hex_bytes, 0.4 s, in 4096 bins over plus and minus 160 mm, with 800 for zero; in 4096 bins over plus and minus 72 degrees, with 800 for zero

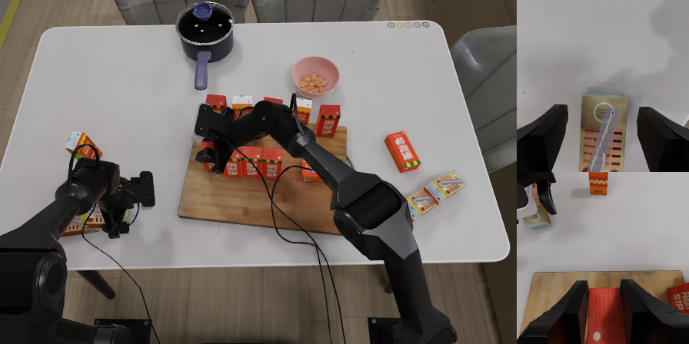R -128 744 412, -69 71 10, 12 -2 99, 29. L -323 817 285, -15 99 3, 14 5 -99, 69. Camera 863, 0 90 43, 100 0 0

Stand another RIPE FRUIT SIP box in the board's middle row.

80C7FD7F98037FF7FF54D80F8008527E27FD80B5FB
